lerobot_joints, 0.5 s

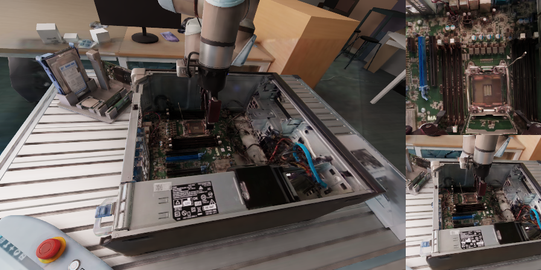R joints 60 -103 144 -136 -87 -117, 349 -36 76, 9 0 -100, -100 5 -9, 87. Camera 693 -158 410, -63 23 -75, 20 97 13
{"j1.pos": 60.2, "j2.pos": -103.0, "j3.pos": 144.0, "j4.pos": -136.2, "j5.pos": -86.7, "j6.pos": -116.6, "grip.pos": 100}

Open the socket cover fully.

{"j1.pos": 62.1, "j2.pos": -103.4, "j3.pos": 143.9, "j4.pos": -136.2, "j5.pos": -86.8, "j6.pos": -114.7, "grip.pos": 100}
